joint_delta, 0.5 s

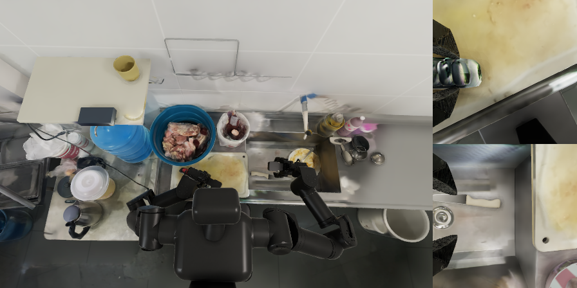R joints 26 -61 -5 -126 19 27 64, 327 -349 343, 19 20 -96, 98 -5 18, 59. L joints -11 35 -59 -130 -66 42 -98, 227 66 313, -6 -13 -99, -89 45 -1, 42. Camera 71 -16 1626, 30 2 -96, 2 -100 -1

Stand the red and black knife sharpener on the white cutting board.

R500500500500500500500501 L480506468515523518527458
